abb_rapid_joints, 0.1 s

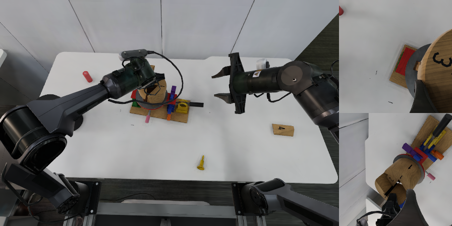R joints 15 71 -65 22 53 77, 300 -158 326, 45 48 -76, -79 -18 -58, 50. L joints -42 105 -83 33 60 -69, 379 104 233, 49 18 -85, 25 -97 -6, 37. Camera -12 3 765, 44 -2 -90, 0 -100 2
T_ROB_R: MoveAbsJ [15.2,71.3,-64.7,21.9,53.3,76.8], vmax, fine, tool0;
T_ROB_R: g_MoveTo 50.0;
T_ROB_L: MoveAbsJ [-42.3,104.6,-83.2,32.8,60.1,-68.9], vmax, fine, tool0;
T_ROB_L: g_MoveTo 36.7;

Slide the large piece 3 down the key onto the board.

T_ROB_R: g_MoveTo 50.5;
T_ROB_L: MoveAbsJ [-42.6,104.7,-83.4,32.8,60.4,-69.1], vmax, fine, tool0;
T_ROB_L: g_MoveTo 0.0;
